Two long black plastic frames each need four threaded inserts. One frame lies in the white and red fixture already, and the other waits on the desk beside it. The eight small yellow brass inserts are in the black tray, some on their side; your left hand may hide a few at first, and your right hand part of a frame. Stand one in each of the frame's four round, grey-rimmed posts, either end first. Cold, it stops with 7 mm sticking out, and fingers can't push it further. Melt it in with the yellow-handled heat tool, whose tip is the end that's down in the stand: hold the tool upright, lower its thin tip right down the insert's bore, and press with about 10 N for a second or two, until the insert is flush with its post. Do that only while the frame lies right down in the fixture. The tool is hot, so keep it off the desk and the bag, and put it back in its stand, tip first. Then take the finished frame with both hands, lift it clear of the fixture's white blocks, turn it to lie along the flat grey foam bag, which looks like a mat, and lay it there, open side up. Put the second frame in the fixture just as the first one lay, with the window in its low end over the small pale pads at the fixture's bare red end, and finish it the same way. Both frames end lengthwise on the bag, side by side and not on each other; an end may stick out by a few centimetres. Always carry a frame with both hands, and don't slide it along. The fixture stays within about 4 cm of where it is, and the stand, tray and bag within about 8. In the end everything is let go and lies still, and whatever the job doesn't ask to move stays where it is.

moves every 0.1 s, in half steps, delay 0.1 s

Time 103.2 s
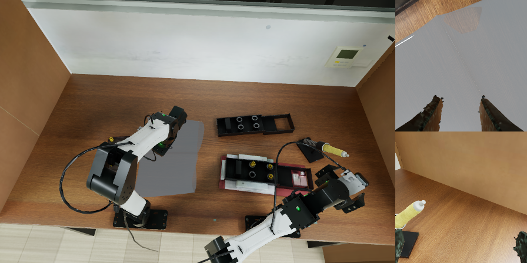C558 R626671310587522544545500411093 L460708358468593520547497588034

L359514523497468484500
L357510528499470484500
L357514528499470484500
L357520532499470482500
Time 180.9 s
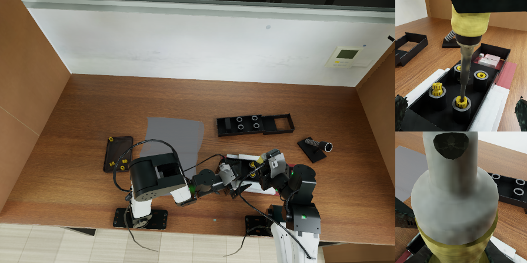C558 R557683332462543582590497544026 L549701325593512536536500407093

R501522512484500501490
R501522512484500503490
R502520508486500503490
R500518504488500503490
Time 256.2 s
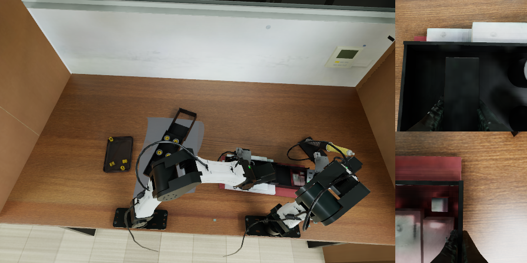C558 R621726330504594535599500488003 L546719337506582557599501488023

R518510495500498500498 L524512499
R516510495 L520512499
R510510495 L516510499
R500510494 L506510500
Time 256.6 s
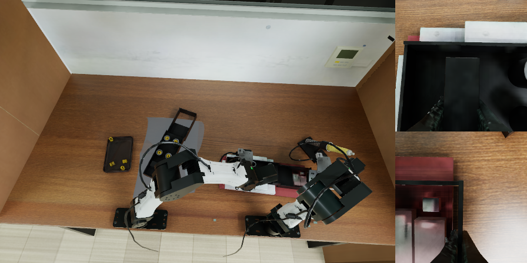C558 R623726330504593536599500488003 L547719337506581558599501488023

R494512492 L500510498
R496512492 L500510498
R494512492 L500510498
R494512492 L500510498
R496512492 L500510498
R495512490 L500510498
R496512492 L500510498
R496512492 L500510498
R496512492 L500510498
R496512492 L500510498
R496512492 L500510498
R496512492 L500510498
R496512492 L500510498
R496512492 L500510498
R496512492498500500528 L500510498498500500523
R496512492498500500528 L500510498498500500523
R500506496498502500518 L496510496496500502519
R490506499498504506500 L489516487490504509500
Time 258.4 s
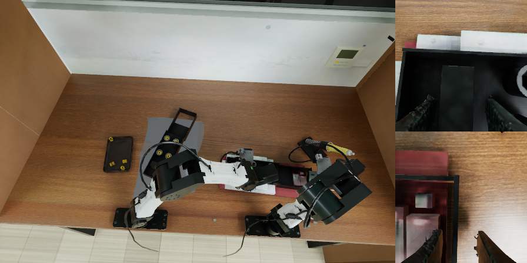C558 R624727329507594534599496489029 L548719339508579561600498490045

R490504501500504508500 L491514484490506507500
R490502503502504508500 L497512486490506505500
R490502505502502508500 L499508488492506502500
R490502505502502508500 L497506490494504502500
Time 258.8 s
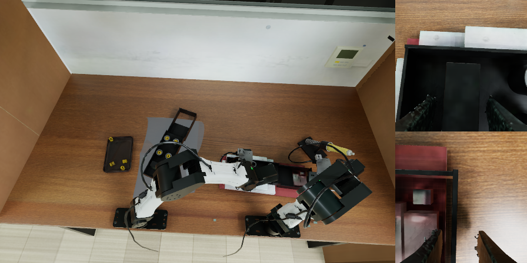C558 R624727328507594534599496489029 L548720338506580559600499490045

R490502505502502506500 L498504494
R490500505502502506500 L498502496
R490500505502502506500
R503464514506502502500 L506468502502502498500
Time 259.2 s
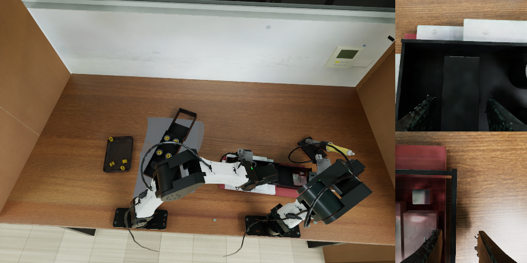C558 R624727328507594533599496488029 L548721337507582557599500489045

R517428523510500497500 L516436503502500494500
R519408525512500495500 L522418505503500490500
R540390536517500483500 L534402508505500482500
R558376541519500473500 L530402508505500482500
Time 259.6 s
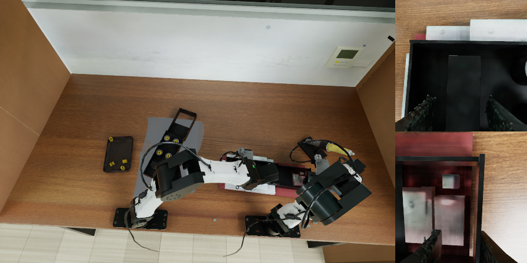C558 R619722327497595530599507488030 L546717337503583556599504488045

R556378535516500471500 L526400507505500482500
R539400522511500477500 L516412505505500486500
R525418511507500484500 L504426502504500492500
R501426514509494483500 L487434525502502492500
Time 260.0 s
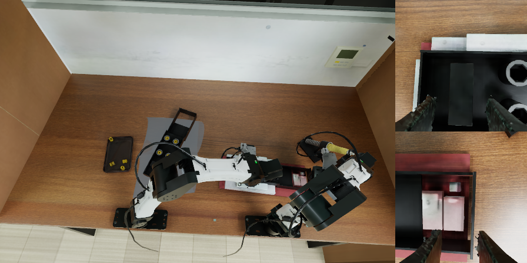C558 R619713327496595531599508488030 L546710337503583556599505488045

R485424523515488479500 L478438547501506488500
R444432533523478477500 L446448585499512488500
R408450533527470481500 L419466606498518492500
R375470529525466487500 L402484613494524498495
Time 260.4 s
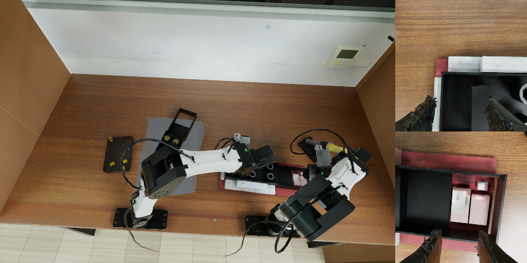C558 R608707328493594533600508498030 L540705346506583555599501487045

R369476527524468491500 L402492611494530502495
R367476529524470495505 L412482613496534500495
R367476529524474497505 L422468618500536496500
R365480527524476499500 L426462622502538494500
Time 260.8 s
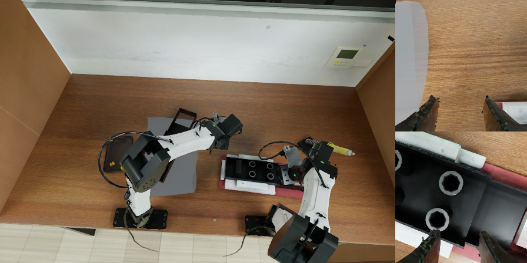C558 R581707329483591537596507525033 L521706368508586551598501482039

R370478533526480499500 L424462624502538496500
R370474537526486499500 L424488608498538498500
R370470541526490501500 L425518596492538500500
R366460547528492505500 L447548567492532500500
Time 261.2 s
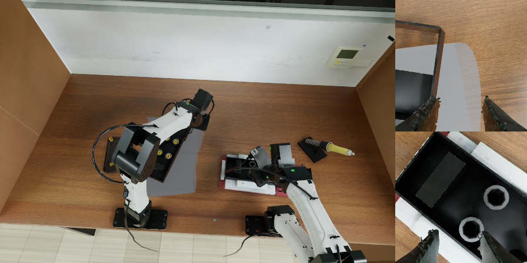C558 R554707331470587539585506552034 L502706387513588546596501472039

R361456553530494508500 L475550553498526498500
R353450556533492510505 L504518536504518494500
R345438560535488512505 L515500519504514494500
R337432563535486516500 L515488513506508494500
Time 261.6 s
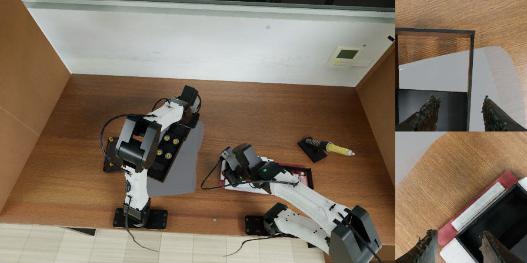C558 R525710332461585536573504568039 L495715393516590540592501462039

R329432563535482518500 L513484515506504494500
R329438555533480516500 L511486515506502494500
R324440551533476516500 L511486513506500496500
R320436552535474518505 L509486514506500496500
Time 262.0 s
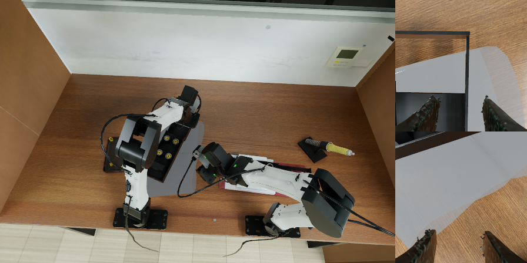C558 R502710335454582534562502579039 L495715394517590540592500460039

R318436552535470520505 L507488510
R330452545533470516500 L507488510
R340466537531468514500 L504490508
R377492529525478511500 L502494506
